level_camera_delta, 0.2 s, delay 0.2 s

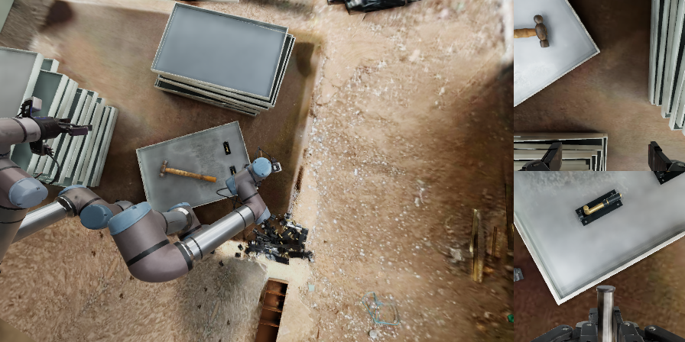R 20 1114 128, 0 100 1, 22 0 98, 18. L -693 801 296, 13 89 43, -96 0 29, 88. Camera 1211, 0 99 13, 100 0 0

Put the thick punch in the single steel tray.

R499496501500500500482
